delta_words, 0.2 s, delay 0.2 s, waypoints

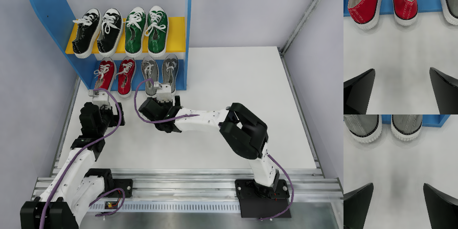R -49 785 445, 0 55 84, 100 -3 3, 78. L -277 741 405, 1 45 89, 100 1 -1, 86. Camera 859, -2 88 47, 100 3 0

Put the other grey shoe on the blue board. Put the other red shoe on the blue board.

R right 4 up 41 near 78 tipaway 6 cw 2 tipleft 1 L down 3 near 42 tipright 1 open 1
